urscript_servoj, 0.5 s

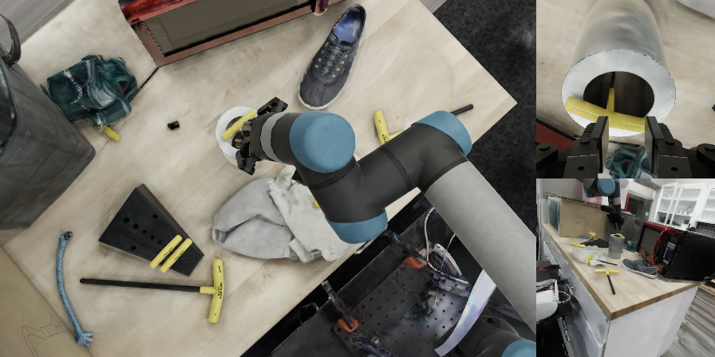R joints -189 -79 98 -130 -77 152, 653 86 210, 39 16 -90, -36 93 1, 26. Camera 508 161 1154, 7 -5 -100, -67 -74 -1
servoj([-3.3027, -1.3863, 1.7091, -2.2715, -1.3436, 2.6569])
rq_move(177)

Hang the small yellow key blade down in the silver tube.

servoj([-3.3218, -1.0949, 1.1235, -1.4478, -1.2892, 1.7963])
rq_move(178)
